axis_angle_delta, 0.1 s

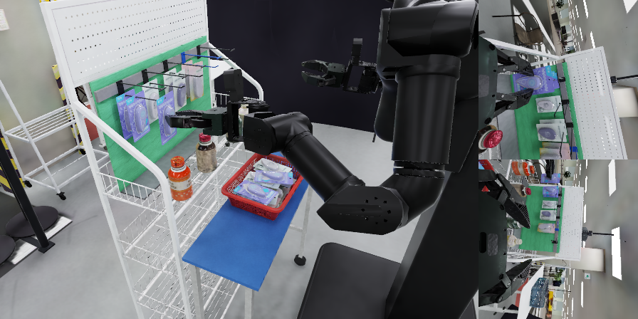R 340 -233 278, 99 15 7, 14 -99 9, 89. L 547 237 250, 99 3 -11, 1 -98 -18, 32. Camera 50 872 618, 36 -76 -54, -91 -42 0

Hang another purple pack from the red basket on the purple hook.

left position: 0.4 0.0 -0.2; rotation: -0.72 -0.66 0.19 0.1; gripper: 1.9
